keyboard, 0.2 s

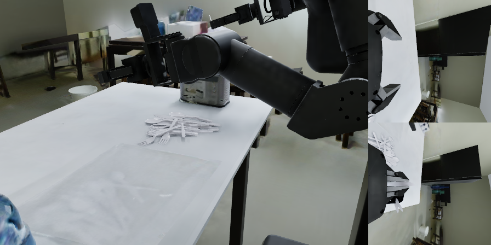R 104 102 1140, -92 33 21, 24 4 97, 13. L -172 191 802, -78 30 56, 58 -1 81, 107. Camera 392, 0 37 93, 100 0 0

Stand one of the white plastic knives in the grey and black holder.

R> d14 r4 w21 i1 j5 x13
